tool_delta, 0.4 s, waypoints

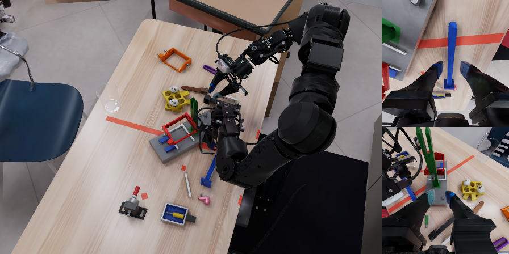R 77 1010 784, -73 49 -47, -53 0 85, 23. L 94 1098 620, -1 100 -3, 92 0 -39, 34. Camera 1151, 0 84 54, 100 0 0

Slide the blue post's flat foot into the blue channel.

R500500500500500500501 L498501502499499500501
